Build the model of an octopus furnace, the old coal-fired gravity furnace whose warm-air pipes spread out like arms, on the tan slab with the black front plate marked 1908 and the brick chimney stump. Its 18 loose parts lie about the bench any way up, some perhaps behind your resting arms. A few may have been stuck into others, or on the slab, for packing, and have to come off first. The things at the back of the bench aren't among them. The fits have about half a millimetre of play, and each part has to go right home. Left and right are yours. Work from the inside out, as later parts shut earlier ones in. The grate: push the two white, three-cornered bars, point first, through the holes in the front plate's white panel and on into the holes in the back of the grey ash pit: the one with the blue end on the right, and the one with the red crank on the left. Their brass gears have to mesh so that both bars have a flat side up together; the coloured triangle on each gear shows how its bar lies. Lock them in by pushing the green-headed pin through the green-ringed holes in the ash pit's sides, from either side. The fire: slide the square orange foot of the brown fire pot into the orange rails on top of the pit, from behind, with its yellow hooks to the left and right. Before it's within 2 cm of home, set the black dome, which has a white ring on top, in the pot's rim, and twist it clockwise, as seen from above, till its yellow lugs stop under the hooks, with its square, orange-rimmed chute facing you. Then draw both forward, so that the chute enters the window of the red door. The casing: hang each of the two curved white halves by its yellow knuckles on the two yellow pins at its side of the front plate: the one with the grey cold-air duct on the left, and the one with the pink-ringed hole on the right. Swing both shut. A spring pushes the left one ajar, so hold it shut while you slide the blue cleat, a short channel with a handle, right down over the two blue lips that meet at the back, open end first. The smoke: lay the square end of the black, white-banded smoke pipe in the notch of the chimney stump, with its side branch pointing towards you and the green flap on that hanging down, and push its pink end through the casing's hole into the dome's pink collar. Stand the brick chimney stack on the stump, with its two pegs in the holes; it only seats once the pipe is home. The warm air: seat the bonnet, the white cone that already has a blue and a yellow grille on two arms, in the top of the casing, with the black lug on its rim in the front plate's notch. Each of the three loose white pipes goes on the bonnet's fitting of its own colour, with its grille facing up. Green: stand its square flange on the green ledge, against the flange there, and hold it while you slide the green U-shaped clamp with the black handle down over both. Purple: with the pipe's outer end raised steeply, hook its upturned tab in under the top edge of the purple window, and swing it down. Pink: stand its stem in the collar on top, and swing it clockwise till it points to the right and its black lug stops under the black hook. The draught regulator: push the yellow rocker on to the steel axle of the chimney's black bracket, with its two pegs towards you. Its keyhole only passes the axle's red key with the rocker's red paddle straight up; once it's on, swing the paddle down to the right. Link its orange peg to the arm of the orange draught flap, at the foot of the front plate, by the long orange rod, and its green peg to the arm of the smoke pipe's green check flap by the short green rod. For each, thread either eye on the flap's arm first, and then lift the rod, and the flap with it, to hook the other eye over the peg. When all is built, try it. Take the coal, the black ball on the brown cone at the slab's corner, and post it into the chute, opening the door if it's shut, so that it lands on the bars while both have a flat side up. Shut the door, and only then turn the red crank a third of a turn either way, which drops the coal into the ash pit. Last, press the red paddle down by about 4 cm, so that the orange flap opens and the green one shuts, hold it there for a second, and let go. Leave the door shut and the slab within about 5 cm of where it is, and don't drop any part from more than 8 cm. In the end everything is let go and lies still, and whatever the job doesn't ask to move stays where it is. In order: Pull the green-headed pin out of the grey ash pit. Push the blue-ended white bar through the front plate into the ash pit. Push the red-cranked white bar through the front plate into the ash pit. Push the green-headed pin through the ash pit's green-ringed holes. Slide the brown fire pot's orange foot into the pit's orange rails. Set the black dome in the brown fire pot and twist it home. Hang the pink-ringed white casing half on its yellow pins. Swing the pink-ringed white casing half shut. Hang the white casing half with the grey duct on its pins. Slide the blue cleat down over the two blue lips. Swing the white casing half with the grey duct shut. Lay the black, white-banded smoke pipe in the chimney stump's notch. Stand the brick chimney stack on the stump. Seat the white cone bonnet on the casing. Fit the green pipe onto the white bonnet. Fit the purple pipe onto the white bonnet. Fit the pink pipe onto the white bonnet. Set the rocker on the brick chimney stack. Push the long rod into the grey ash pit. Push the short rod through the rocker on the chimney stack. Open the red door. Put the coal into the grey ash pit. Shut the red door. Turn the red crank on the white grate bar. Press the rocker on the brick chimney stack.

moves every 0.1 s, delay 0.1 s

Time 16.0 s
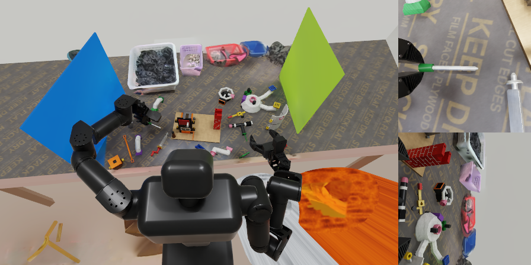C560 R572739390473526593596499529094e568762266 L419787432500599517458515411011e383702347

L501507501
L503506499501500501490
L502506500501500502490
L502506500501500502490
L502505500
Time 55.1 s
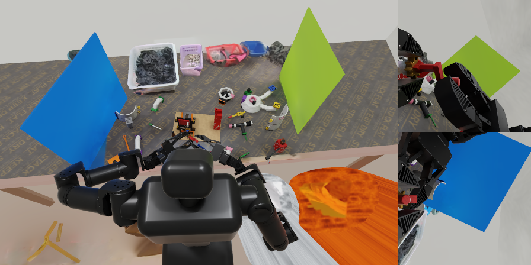C560 R491734375414492550548456576031e581759269 L489742385583491555546567441030e367722313

R495499504
R495499504
R496500503
R498500502
hold
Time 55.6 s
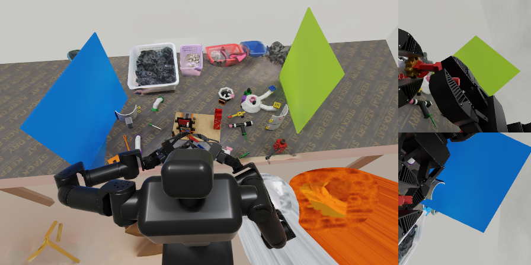C560 R489734376414492550548456576031e580760271 L490742384583491555546567441030e367722313

hold
hold
R500500501500501500469
R500501501500501500469
R500500500500500500478
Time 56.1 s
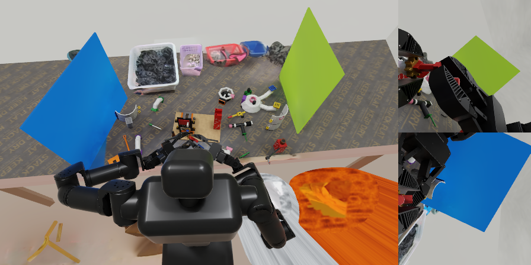C560 R489734377414492551549456576017e579760272 L490742384583491555546567441030e367722313

R500500499500500500489
R500500500500500500489
R500500500500500500489
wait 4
L500500500500500500518
L500500500500500500518
L500500500500500500516
L500502500500500501507
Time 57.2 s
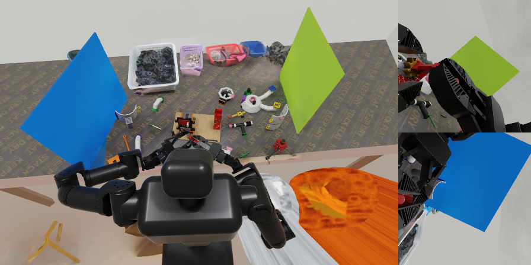C560 R489734377414492551549456576012e579760271 L490742384583491555546567441043e367722313

hold
hold
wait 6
L493501496
L486501491
L483503488
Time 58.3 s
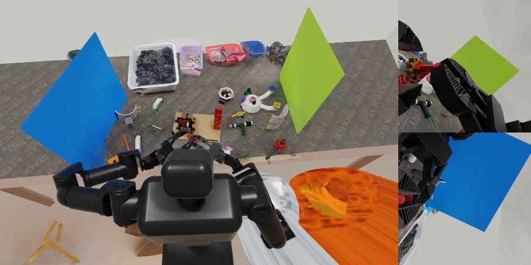C560 R489734377414492551549456576012e579760271 L488742383583491554545568442047e366721311

L484503488
L484503488
L483503488
R489504498504499495490 L475502497495498499500
R478507497507499491490 L468501507492497499500
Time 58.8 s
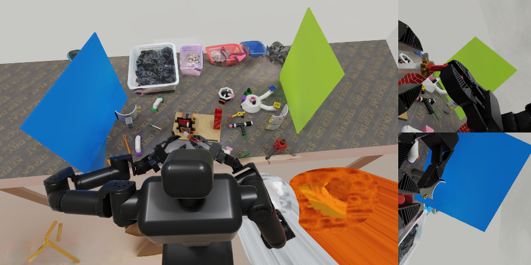C560 R488734377414493551548455575012e579761272 L479742378583491555546566441047e362714304

R474507496508498490490 L466501512492496500500
R473506495508498490490 L466500513492496500500
R473507495509498490490 L465499512492496500500
R473506495508498491490 L466499512492496500500
R474507496508498490490 L466499512492496500500
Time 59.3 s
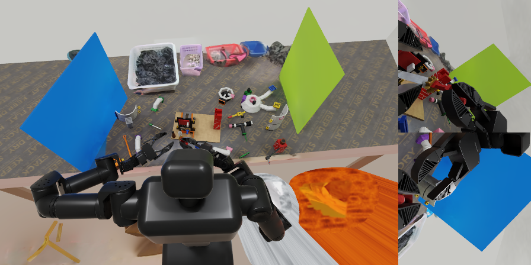C560 R475739376413502549537437568012e578763280 L462743383580500560550556434047e360705297

R473507495508498490490 L465499512492496500500
R473506495508498491490 L465499512493496500500
R473507495508498491490 L465499512493496500500
R473508496508498490490 L464499513492496500500
R474507496508498490490 L465498513492496500500
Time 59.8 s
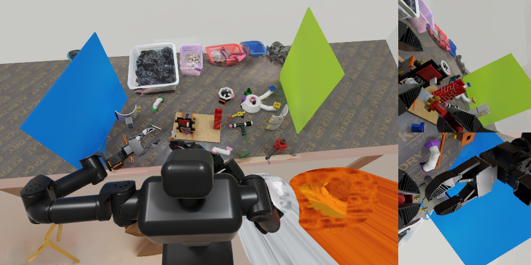C560 R462743374413512548522422558012e574766288 L446743389576510564554545429047e359697291

R479508496508498490490 L466498512492496500500
R483511496508498490490 L464498512492496500500
R485512497508499490490 L465499512493496501500
R492517497510499488490 L479499508496497501500e501490500
R498522497511498486490e511496515 L493499504e500494503
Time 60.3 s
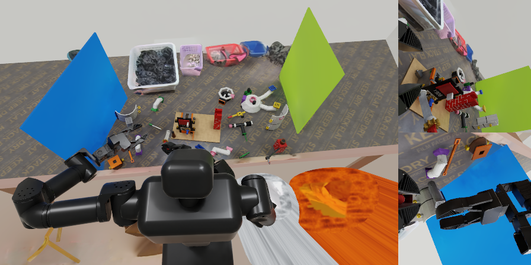C560 R453748373415521548504411546012e570768295 L430742395572519566558535427047e359691287

R508529497512498484490e522492513
R515531498512498484490
R519532498512498485490
R520532499512498485490
R512520499507499490490
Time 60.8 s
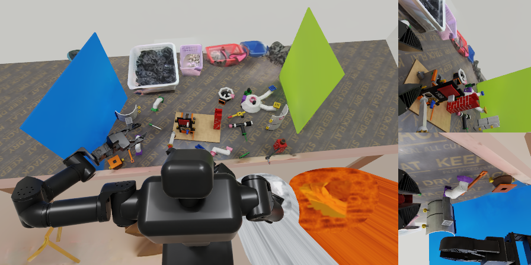C560 R460765371422535552475406525012e580764299 L429742395572520567559535427047e359690287

R512519500507499491490
R516524500510498488490
R513520500507499490490
R510516501506499492490
R512517502507499492490
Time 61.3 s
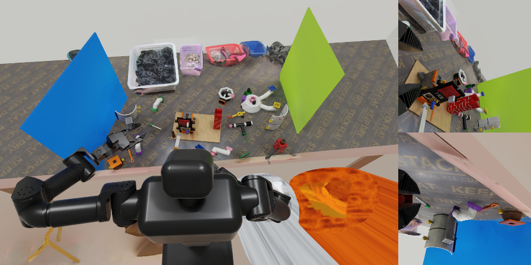C560 R465773371426540555461409514012e586760299 L429742395572520567559535427047e359690287

R512518502507499492490
R509513501505500493490
R506508505502500496490
R503504508
R503501511
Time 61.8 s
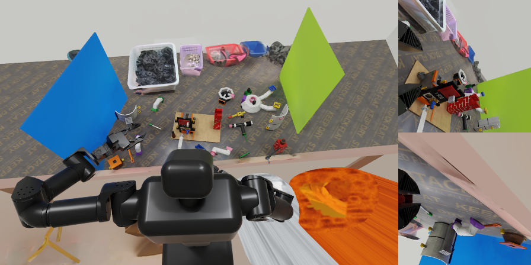C560 R469779372430544557451413507012e589759300 L429742395572520567559535427047e359690287

R503500510
R503500509
R502500508501500499490
R502500508
R502500508
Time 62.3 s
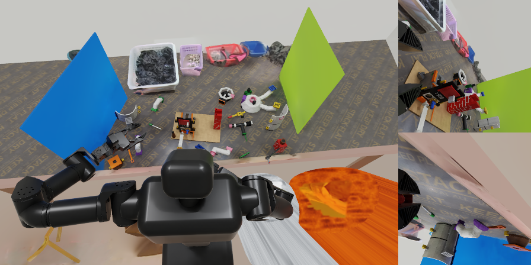C560 R469780375430544557451413506012e589759302 L429742395572520567559535427047e359690287

R502500505
R502499503
R501499502
R501499502
R501499502
R501499502
R501499502
hold
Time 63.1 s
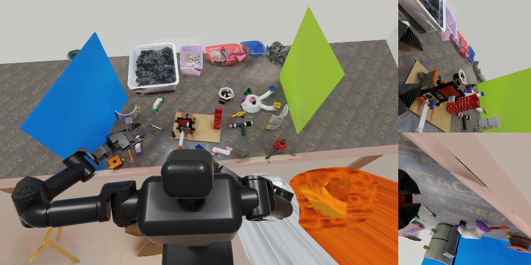C560 R470780377430544557450413506012e589758303 L429742395572520567559535427047e359690287

Re498502496
Re498502496
hold
hold
hold
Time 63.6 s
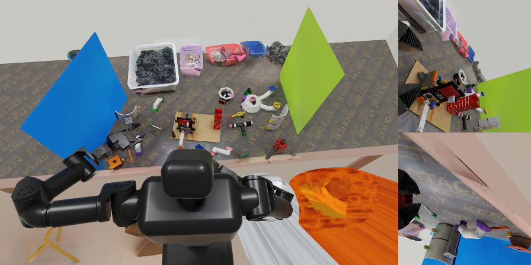C560 R470780377430544557450413506012e589759302 L429742395572520567559535427047e359690287

R500500502
R500500504501500500490
R501500506
R501499505
R500499505
R500500506
R500499507
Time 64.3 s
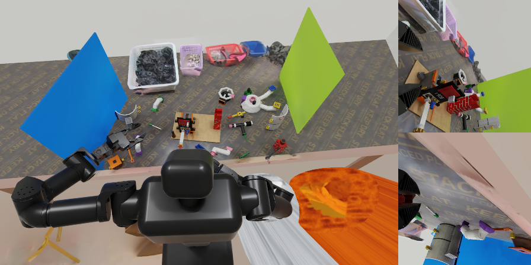C560 R470780379431543557450414505012e589759303 L429742395572520567559535427047e359690287

R500499505
R500499504
R500499504
R500499505
R500499505
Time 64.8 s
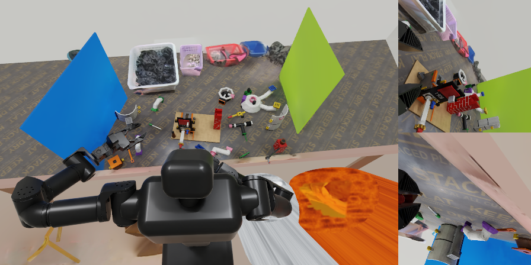C560 R471780382431543557450414505012e588759305 L429742395572520567559535427047e359690287

R500499505
R500499505
R500499505
R501500505
R501500505
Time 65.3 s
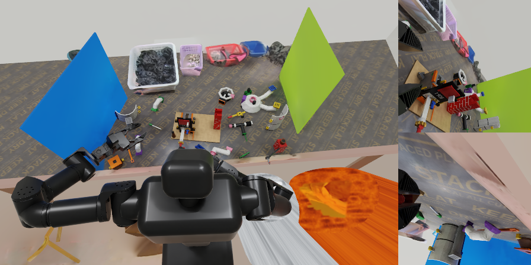C560 R471780384430543557450413505012e588759306 L429742395572520567559535427047e359690287

R500500505
R500500506
R501499506
R501499506
R501499507
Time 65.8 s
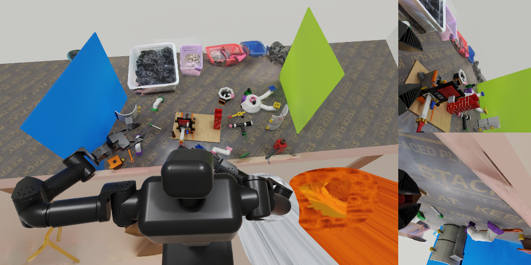C560 R471780386431543557450413505012e588758307 L429742395572520567559535427047e359690287

R500499506
R500499504
R500499504
R500499506
R500499507
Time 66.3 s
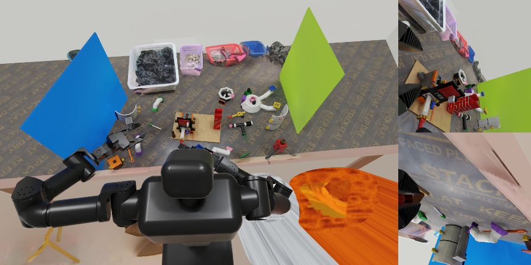C560 R471780388431543557450414505012e588758309 L429742395572520567559535427047e359690287

R500499505
R500499504
R500499506
R500499507
R500499505
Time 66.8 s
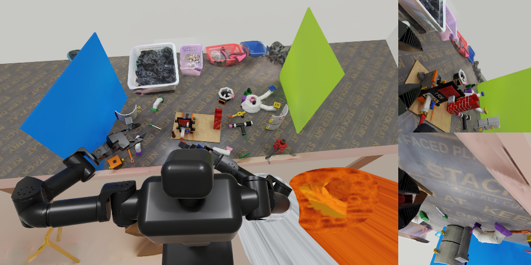C560 R472780391431543557450414505012e587758310 L429742395572520567559535427047e359690287

R500499504
R500499505
R500499507
R500499505
R500499505
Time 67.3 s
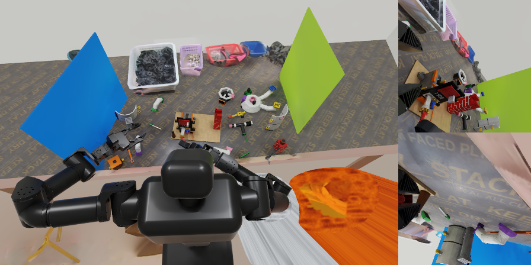C560 R472780394431543558450414505012e587758312 L429742395572520567559535427047e359690287

R500499505
R500499507
R500499505
R500499505
R500499505
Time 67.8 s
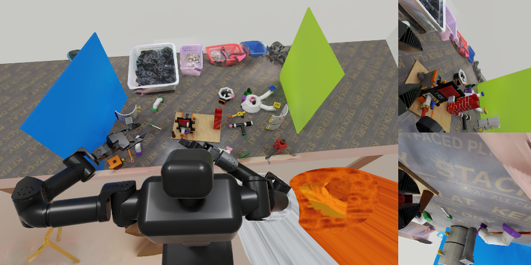C560 R472780396431543558450414505012e586758313 L429742395572520567559535427047e359690287

R501499506
R500499505
R500499505
R500499505
R501499507
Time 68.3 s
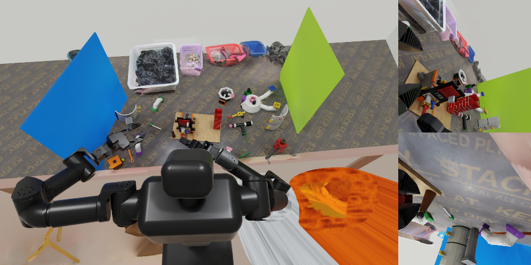C560 R473780399431543557450414505012e586757315 L429742395572520567559535427047e359690287

R500499505
R500499505
R500499505
R500499504
hold
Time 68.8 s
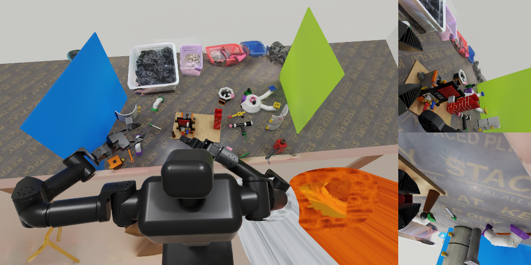C560 R473780401431543558450414505012e586757316 L429742395572520567559535427047e359690287

hold
hold
R500499502
R500498504
R500498505
R500498505
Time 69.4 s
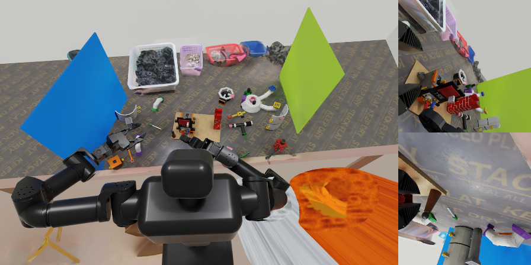C560 R473779402430543557450413505012e585757317 L429742395572520567559535427047e359690287

R501499505
R501499505
R500499505
R500499505
R501499505
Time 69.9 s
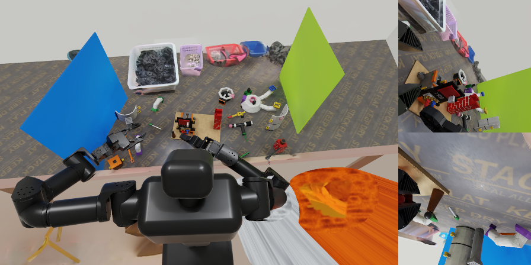C560 R473779404430544557450414505012e585757318 L429742395572520567559535427047e359690287

R501499506
R501499506
R501499506
R501499504
R500500500
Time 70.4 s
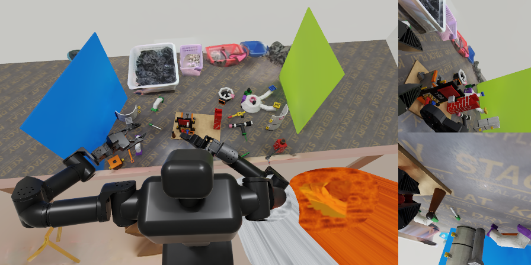C560 R473779405430544557450414505012e585757319 L429742395572520567559535427047e359690287

hold
hold
hold
R500500501500500500516
R500500500500500500516
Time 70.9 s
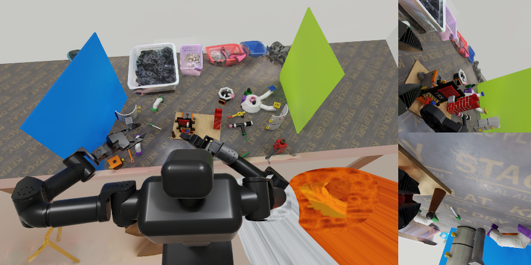C560 R473779406430543557450413505012e584757319 L429742395572520567559535427047e359690287

R500500500500500500514
R500501500500499500506
hold
hold
hold
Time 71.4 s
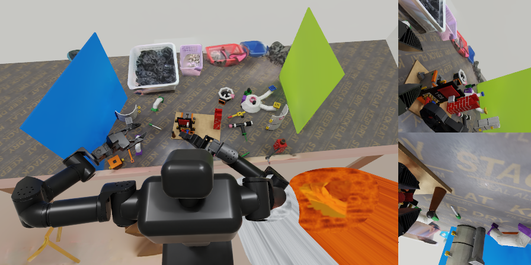C560 R473779406430543557450413504026e585756319 L429742395572520567559535427047e359690287

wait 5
R505497496
R510494492
R511493490
R511493490
R511493490
R512492490
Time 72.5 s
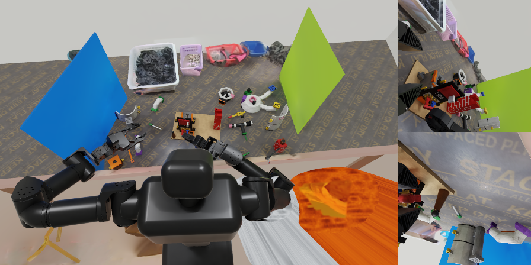C560 R478776402430543557450413504026e591753316 L429742395572520567559535427047e359689287

R520489494 L499502499499502505483
R529486498 L499504497498504509483
R532484501 L498502497498505511487
R532484500 L498503497498505511495
R532484499 L498502498498505512500
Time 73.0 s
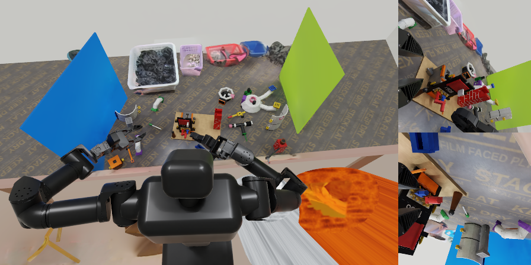C560 R490770400430543557451413505026e601746313 L428745394572531562550539423031e360688286

R532485499 L498503498497505512500
R531485499 L499501498498505511500
R532485500 L499502497498505511500
R532485500 L498503497498505511500
R532485500 L498502498498505511500
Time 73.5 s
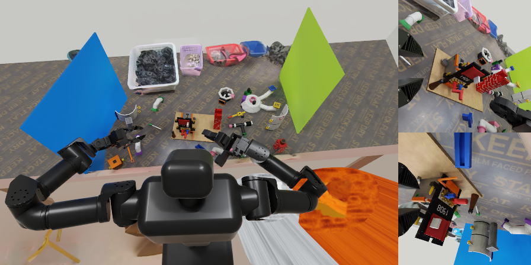C560 R507762400430543557451413505026e613731308 L427747393569548554534544417031e360685285

R532486499 L498503498497505512500
R532486499e517457491 L499502498497505511500
R532487499e515446494 L500503500498505511500
R532487499 L500504501498505511500
R532488499 L500504501498505511500
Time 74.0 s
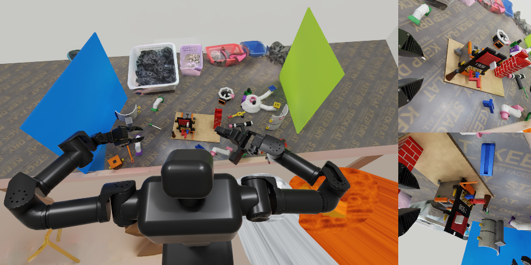C560 R524754400429542557452412504026e622706304 L425751392561565545518545412031e360686287

R531491497 L500506505498505511500
R534492497498500497500 L500507509498505511500
R535489500 L499508510497505510500
R535487502 L497510515497505510500
R535487501 L497513520498505511500
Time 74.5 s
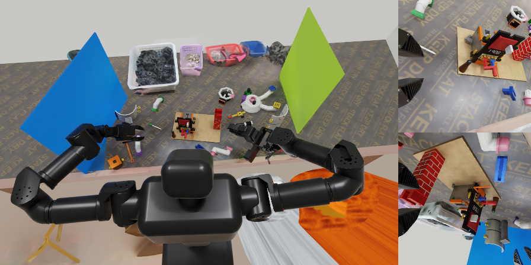C560 R539747399429543556451413505026e619670307 L424755395550578536500542409031e359693295

R534486502 L498513522498504510500
R521493502 L497515526497505511500
R508499501 L496517530497505513500
L499513525498504509500
L498513524498504509500
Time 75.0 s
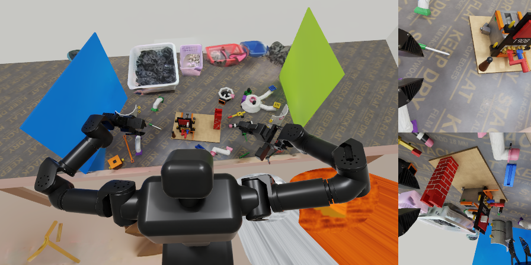C560 R550742399430544557450414505026e616662304 L423764407535589528483536408031e364711312

L494517528497505512500
L498515523497504510500e518520531
L497514523497504510500e519516529
L496515524497504510500
L498515523497504509500
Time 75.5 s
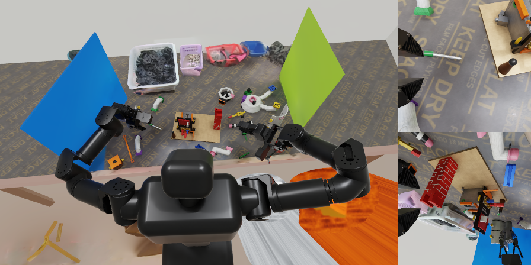C560 R550742399430544557450413505026e616662304 L421772419519596522469527409031e372720327

L497508513499502506500
L497505511499501505500
L496506511499502506500
L499507511499502505500
L498506509498502504500
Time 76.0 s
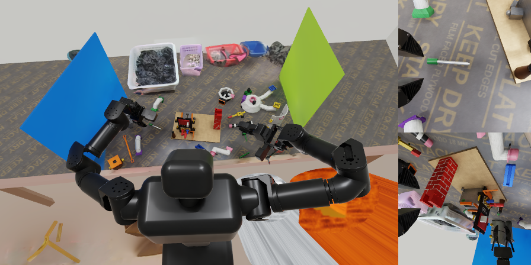C560 R550742399430544557450413505026e616662304 L420777426509598519462521410031e379722336

L498505508499502503500
L498503507499501503500
L498503505
L499502505500501503500
L498503505500501503500
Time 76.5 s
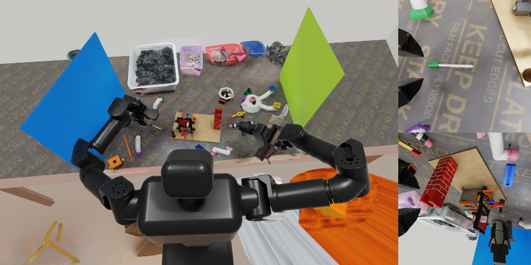C560 R550742399430544557450413505026e616662304 L420779429504598517459517410031e383722340

L500503505499501502500
L498501503e501494504
Le499494502
L497499501
L497500500
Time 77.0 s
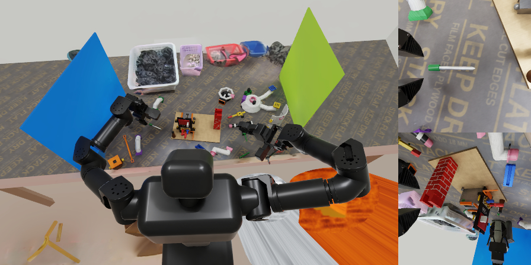C560 R550742399430544557450413505026e616662304 L420780431503599516457515411031e384721342

L498500500
hold
hold
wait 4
L499509502
L499517503
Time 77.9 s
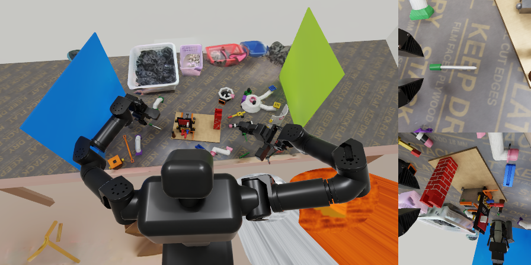C560 R550742399430544557450413505026e616662304 L419781432502599517458516411031e384721342

L499520502
L501516501
L501513501
L502511501
L502511500
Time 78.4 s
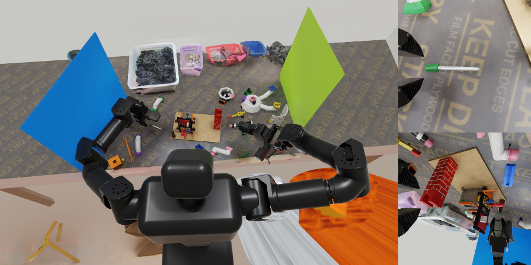C560 R550742399430544557450413505026e616662304 L419788433502599516458516411031e386722342

L501509500
L501509500
L502509501
L502509500
L502506499
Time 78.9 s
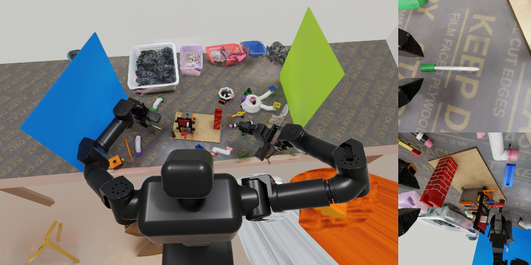C560 R550742399430544557450413505026e616662304 L419791433502599516458516411031e387723343

L501504499
L502502500
L502502500
L502502500
L501502499
L501502499
L501502499
L501502499
L501502499500501500469
L501502499500501500469
